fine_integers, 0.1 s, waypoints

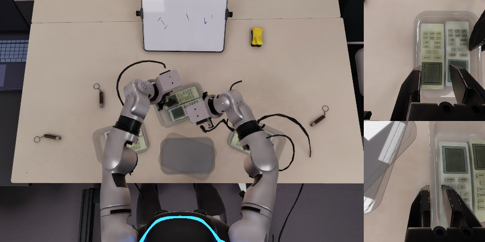R 339 -41 34, -7 58 -81, 93 34 16, 13. L 397 25 76, 17 -52 -84, -94 -35 2, 35. Camera 153 -13 846, 21 1 -98, -2 -100 -2
33869,-4053,3417,-14665,-22178,-6521,1327,39704,2453,7649,22382,-15472,6430,3452

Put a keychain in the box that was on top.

33873,-4035,3413,-14584,-22193,-6519,1412,39749,2347,7710,22286,-15402,6600,3370
